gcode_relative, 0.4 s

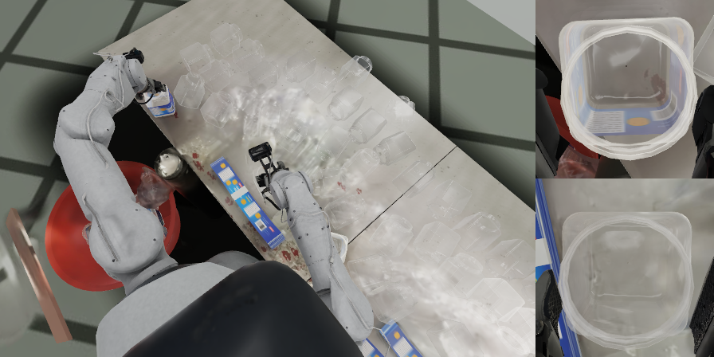R 383 298 118, 13 56 -82, 97 -22 0, 87. L 249 862 120, 23 40 -89, 88 -47 2, 85. Camera 169 42 997, 21 26 -94, 77 -64 0

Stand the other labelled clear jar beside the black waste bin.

T1 G91 G1 X1.0 Y-0.4 Z-1.0 A0.0 B0.0 C0.4 S120.2
T2 G91 G1 X-0.5 Y-0.6 Z-1.9 A-0.3 B0.3 C-0.2 S119.9
